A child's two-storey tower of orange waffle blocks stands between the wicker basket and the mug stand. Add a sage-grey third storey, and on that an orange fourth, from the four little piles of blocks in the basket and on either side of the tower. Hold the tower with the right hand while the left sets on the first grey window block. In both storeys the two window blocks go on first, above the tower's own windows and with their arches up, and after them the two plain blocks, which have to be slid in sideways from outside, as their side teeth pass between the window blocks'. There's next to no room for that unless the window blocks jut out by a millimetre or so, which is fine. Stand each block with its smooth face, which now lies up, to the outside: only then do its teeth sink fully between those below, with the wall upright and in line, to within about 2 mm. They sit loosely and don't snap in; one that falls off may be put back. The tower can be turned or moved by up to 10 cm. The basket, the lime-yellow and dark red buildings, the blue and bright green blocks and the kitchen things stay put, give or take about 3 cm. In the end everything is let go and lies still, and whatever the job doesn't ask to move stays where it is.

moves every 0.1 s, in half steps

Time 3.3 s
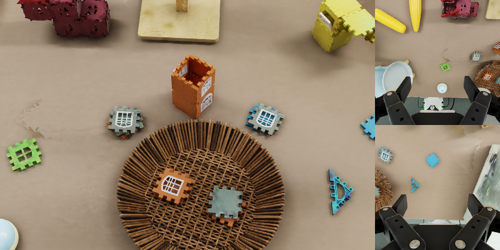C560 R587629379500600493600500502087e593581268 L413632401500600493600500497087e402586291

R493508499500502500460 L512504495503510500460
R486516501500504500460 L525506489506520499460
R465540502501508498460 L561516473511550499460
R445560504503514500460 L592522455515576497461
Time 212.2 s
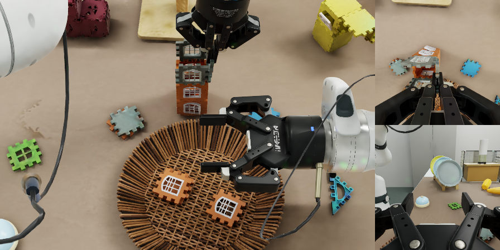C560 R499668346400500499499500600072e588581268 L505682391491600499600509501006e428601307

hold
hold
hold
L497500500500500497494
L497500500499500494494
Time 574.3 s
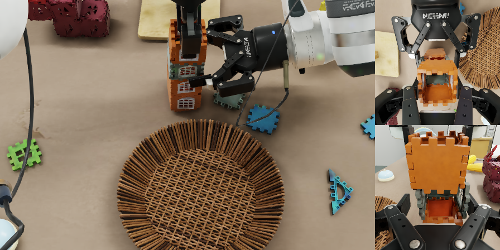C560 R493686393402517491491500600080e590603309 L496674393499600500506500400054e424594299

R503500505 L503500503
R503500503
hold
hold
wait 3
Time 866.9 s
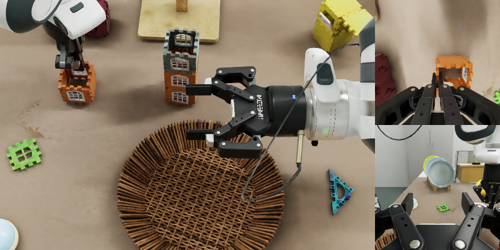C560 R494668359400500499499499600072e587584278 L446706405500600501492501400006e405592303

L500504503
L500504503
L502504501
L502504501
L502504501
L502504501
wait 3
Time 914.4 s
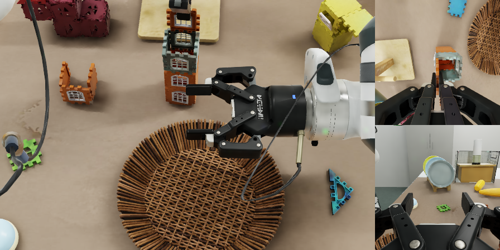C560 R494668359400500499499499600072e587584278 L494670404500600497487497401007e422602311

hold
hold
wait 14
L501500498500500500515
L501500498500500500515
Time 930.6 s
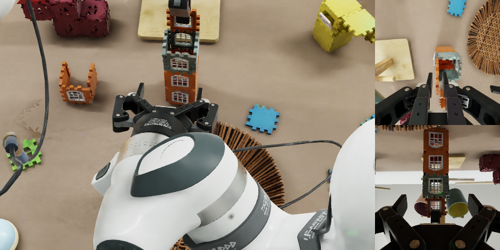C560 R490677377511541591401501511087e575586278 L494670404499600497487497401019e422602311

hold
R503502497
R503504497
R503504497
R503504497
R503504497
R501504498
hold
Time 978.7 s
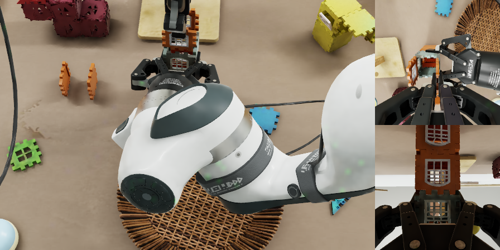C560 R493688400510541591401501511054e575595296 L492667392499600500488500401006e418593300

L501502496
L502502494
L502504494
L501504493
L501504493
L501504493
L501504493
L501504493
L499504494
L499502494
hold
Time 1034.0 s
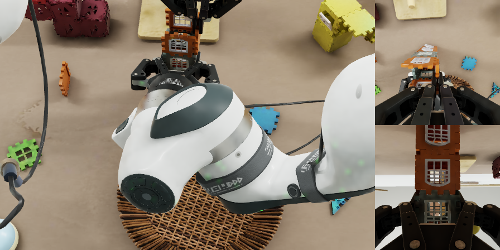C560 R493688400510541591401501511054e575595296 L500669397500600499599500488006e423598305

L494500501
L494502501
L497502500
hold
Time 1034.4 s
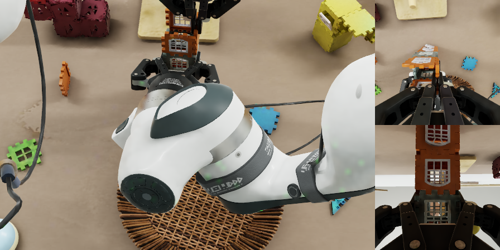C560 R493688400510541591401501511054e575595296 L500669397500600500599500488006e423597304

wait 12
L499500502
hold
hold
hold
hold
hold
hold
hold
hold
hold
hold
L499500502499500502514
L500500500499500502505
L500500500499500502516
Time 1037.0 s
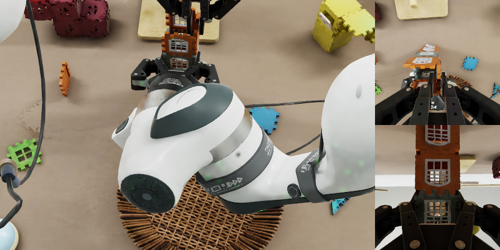C560 R493688400510541591401501511054e575595296 L499670397500600499599500488014e423597304

L503498500500500500505
L504492498500502500510
L506490499
L506490499
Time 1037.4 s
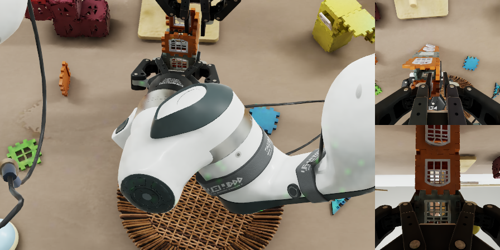C560 R493688400510541591401501511054e575595296 L499670397499600499599500488022e423598305

L503492500
L502494501
hold
hold
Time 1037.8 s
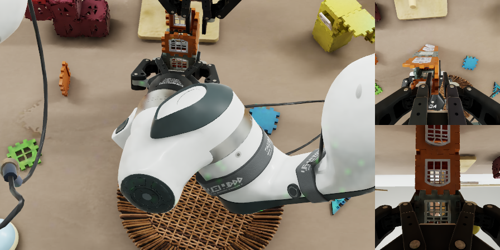C560 R493688400510541591401501511054e575595296 L499669397499600499599500487022e423598305

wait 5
L500496500
L500492500
L500478500
L500464500
L503456500
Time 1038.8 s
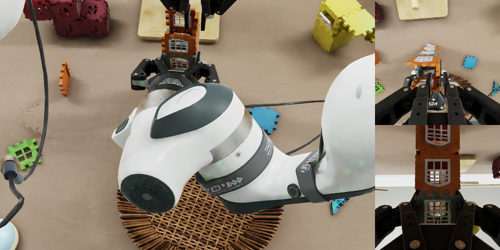C560 R493688400510541591401501511054e575595296 L499667397499600499599501487022e423598305

L504450498
L498460499
L493468499
L466482500
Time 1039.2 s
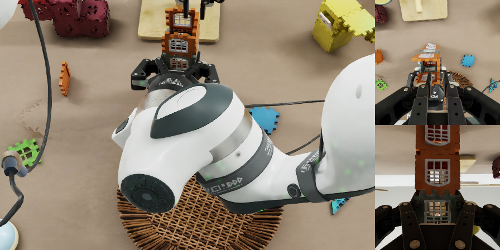C560 R493688400510541591401501511054e575595296 L498661397499600499599501487022e423597304

L439490501
L399494502500498500500
L369496498500496500500
L353496492500494497500
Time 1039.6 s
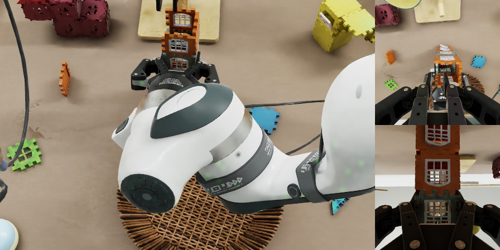C560 R493688400510541591401501511054e575595296 L485660400497600499599502488022e419595303

L348496488501494496500
L350506487502494494500
L351518485504494495500
L358542483505494494500
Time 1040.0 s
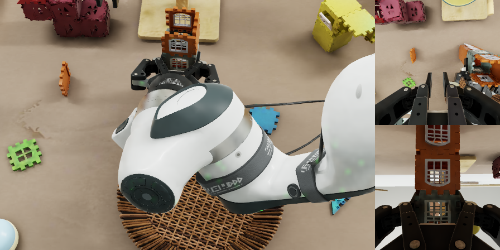C560 R493688400510541591401501511054e575595296 L463660402497600498599503490022e412589296

L365560484505494494500
L383582481504494493500
L399596481502494494500
L427602481504494495500
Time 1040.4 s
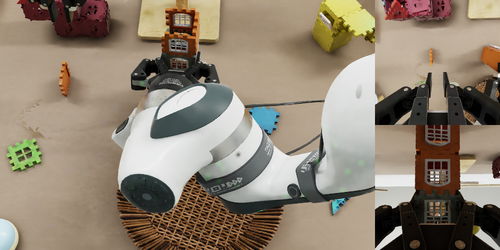C560 R493688400510541591401501511054e575595296 L444672403497600497600502492022e407587292

L449604481505496494500
L473602483505496494500
L486598483505498494500
L496590486505498494500
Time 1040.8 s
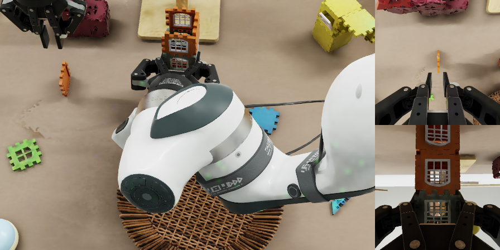C560 R493688400510541591401501511054e575595296 L439686401498600498600502493022e406587293

L501584490504498495500
L499570494504498495500
L498560496504496495500
L497542497505496497500
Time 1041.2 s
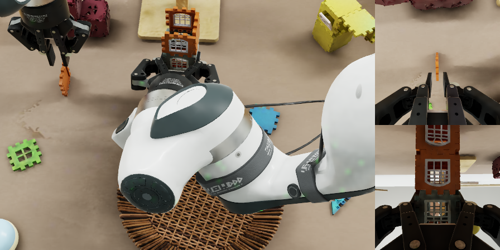C560 R493688400510541591401501511054e575595296 L440697400499600497600501492022e406588295

L497530497505496497500
L497518497505496497500
L496510499504496498500
L496506499504496498500
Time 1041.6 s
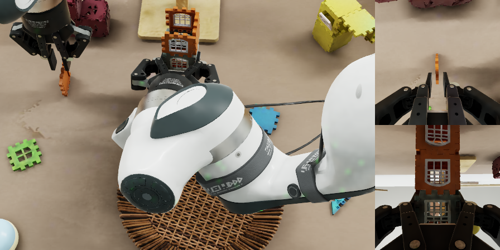C560 R493688400510541591401501511054e575595296 L440699400499600497600501493022e406588296

L497506500504498498500
L497506500504498498500
L497506500504498498500
L497504497
L497502497
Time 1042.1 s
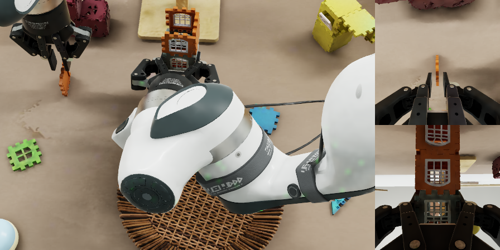C560 R493688400510541591401501511054e575595296 L439700401499600499600500493022e406588296

L498500496
L498496496
L499494494
L501494496
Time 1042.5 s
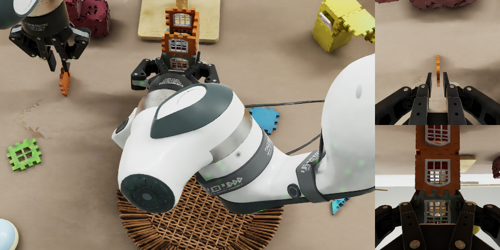C560 R493688400510541591401501511054e575595296 L439700401500600499600500493022e406588296

L501494496
L503496497
hold
hold
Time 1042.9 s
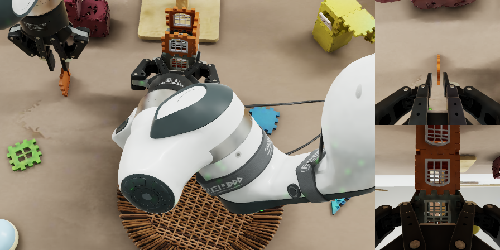C560 R493688400510541591401501511054e575595296 L439700400499600499600500493022e406588295

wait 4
L502506501
L502510501
L502518501
L502524501
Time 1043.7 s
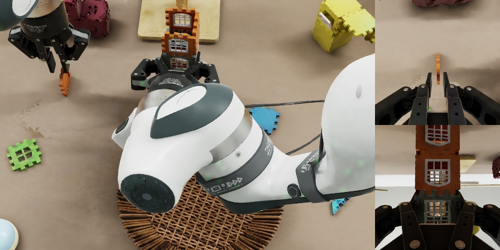C560 R493688400510541591401501511054e575595296 L439700400500600499600500493022e406588295

L502522504
L502524507
L502526507
L501524508
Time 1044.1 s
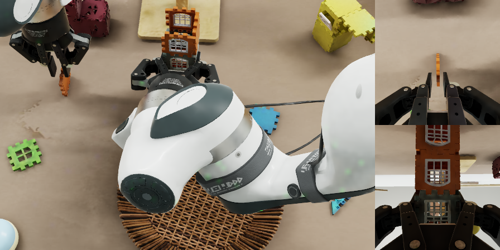C560 R493688400510541591401501511054e575595296 L439703399500600499600500493022e406588295

L501524508
L502524510
L502520510
L499518510
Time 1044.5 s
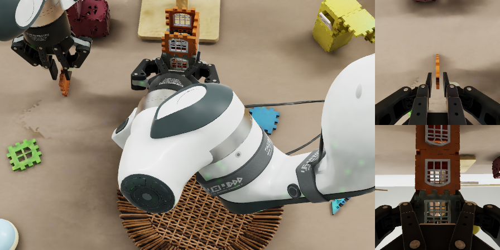C560 R493688400510541591401501511054e575595296 L439705399500600499600500493022e406589296

L499514510
L499510510
L499510510
L499508510
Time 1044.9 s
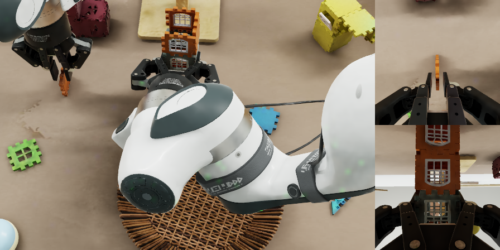C560 R493688400510541591401501511054e575595296 L439705399500600499600500493022e406589297

L499508510
L499506507
L499502507
L498500506
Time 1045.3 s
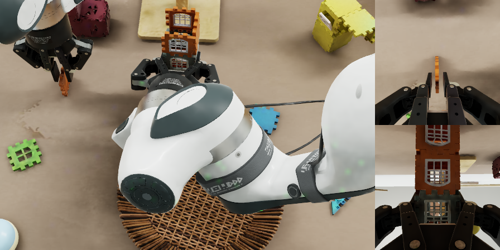C560 R493688400510541591401501511054e575595296 L439707399500600499600499494022e406589297

L498498506
L499498504
hold
hold
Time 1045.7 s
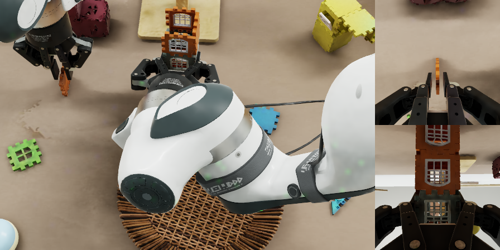C560 R493688400510541591401501511054e575595296 L439706400500600499600500493022e406589298

hold
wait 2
L500498497500500500491
L500498497500500500491
L500498497500500500491
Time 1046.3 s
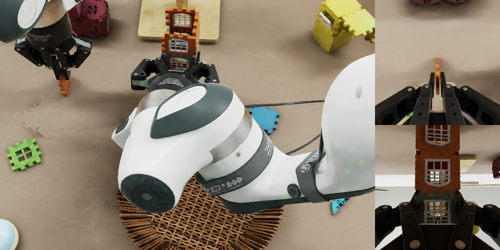C560 R493688400510541591401501511054e575595296 L439706400500600499600500493013e406589298

hold
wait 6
L500498497500500500495
L500498497500500500495
hold
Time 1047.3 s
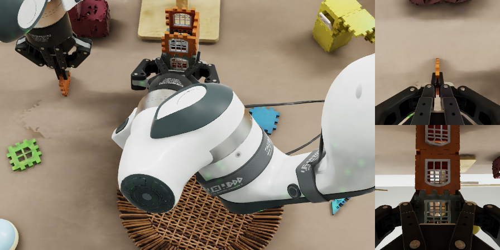C560 R493688400510541591401501511054e575595296 L439706400500600499600500493007e406589298

hold
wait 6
L500502497500500500492
L500502497500500500492
L498500499500500500493
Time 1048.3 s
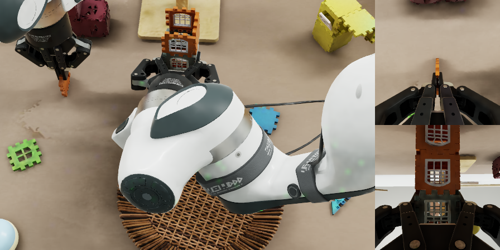C560 R493688400510541591401501511054e575595296 L439706400500600499600500493006e406589297

L500500500500500500494
L500500500500500500494
L502500501500500500494
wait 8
L499494502
L499486502
L499464502
L500444500
L500414500
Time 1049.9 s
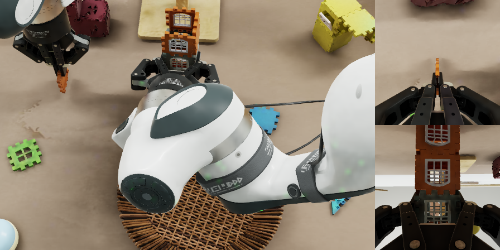C560 R493688400510541591401501511054e575595296 L439702400499600500600501493006e406588295

L503394500
L504372498
L507362498
L514358499
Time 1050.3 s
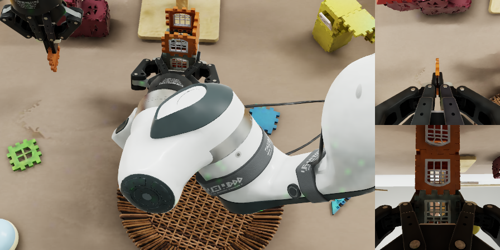C560 R493688400510541591401501511054e575595296 L438684400498600501600502495006e406585289

L523360498
L547384500498504493494
L568406499498506490494
L591444500496508489494
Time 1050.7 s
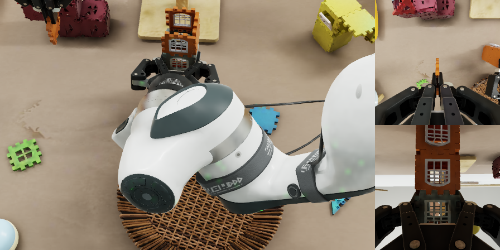C560 R493688400510541591401501511054e575595296 L444666399500600502600500493006e406584285

L607472500495508488494
L615492502495506488494
L617504506493506486494
L617512509492504488494
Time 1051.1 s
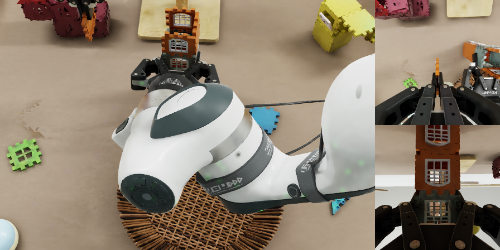C560 R493688400510541591401501511054e575595296 L459662397505600501599495490006e409585287

L615514512493504489494
L605520512495504491494
L596524513495502491494
L577526514495502493494
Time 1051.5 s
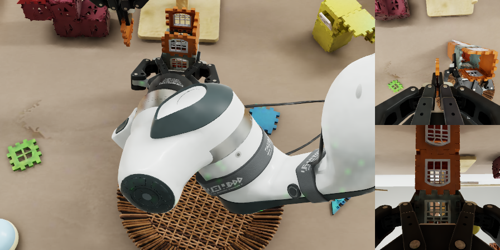C560 R493688400510541591401501511054e575595296 L474665396507600499599493488006e412587291

L564528517497500495494
L547524518
L536522519
L529516522
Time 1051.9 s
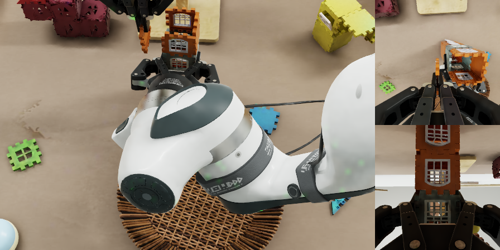C560 R493688400510541591401501511054e575595296 L479668396508600497599492488006e414589294

L529514522
L526510522
L526510522
L520508522
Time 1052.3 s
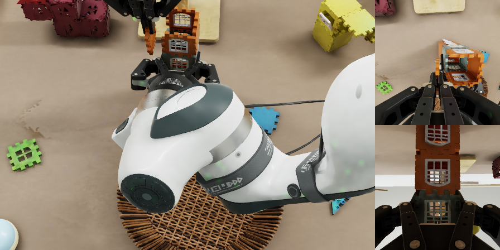C560 R493688400510541591401501511054e575595296 L481668395508600497599491488006e414589295

L518508523
L515508523
L514508524
L509508520
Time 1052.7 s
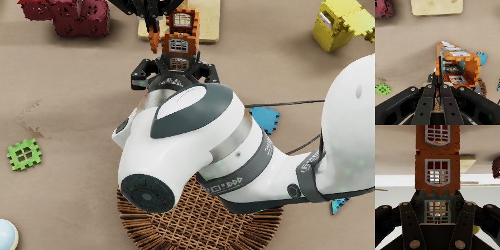C560 R493688400510541591401501511054e575595296 L483669397509600498599491488006e415590296

L506506515
L501502508
L499498504
L497496500
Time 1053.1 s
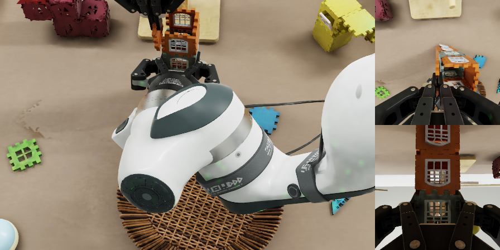C560 R493688400510541591401501511054e575595296 L484669399510600498599490488006e415591298

L497496497
L497498495
L497500495
L497500495
L497500495
L497500495
L497500495
L497500495
L497500495
L497500495
L497500495
L497500495
L497500497
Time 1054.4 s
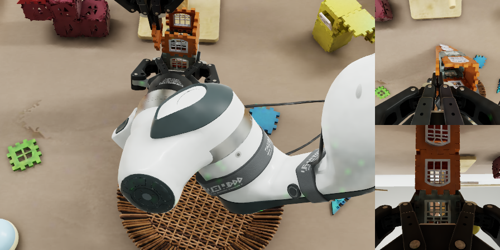C560 R493688400510541591401501511054e575595296 L484669399510600498599490488006e415591298

L497498497
hold
hold
hold
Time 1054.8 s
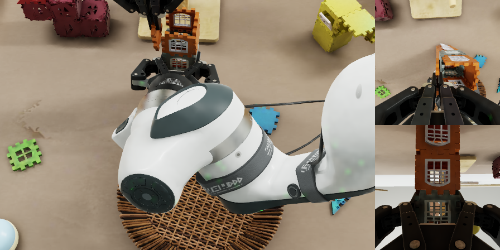C560 R493688400510541591401501511054e575595296 L483669398509600498599490488006e415591297

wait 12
L502502501
L504502501
L506502502
L506502502
L507502504
L509502505
L509502505
L509502505
L509502505
L509502505
L509502505
L507502504
L506502505
L505500504
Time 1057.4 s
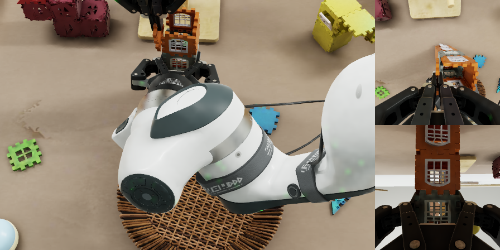C560 R493688400510541591401501511054e575595296 L484670398510600498599490488006e415591298

hold
hold
hold
hold
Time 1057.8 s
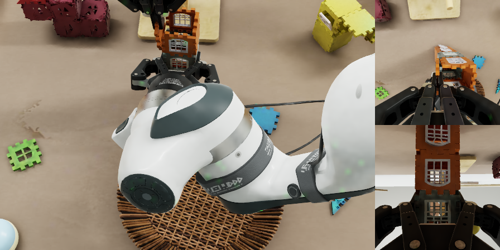C560 R493688400510541591401501511054e575595296 L485669399510600498599490488006e415591298

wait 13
L501500498
hold
hold
hold
hold
hold
hold
hold
hold
hold
hold
L502500501
L503500500
hold
L504500501
hold
hold
hold
hold
hold
hold
hold
hold
hold
hold
L502502501
hold
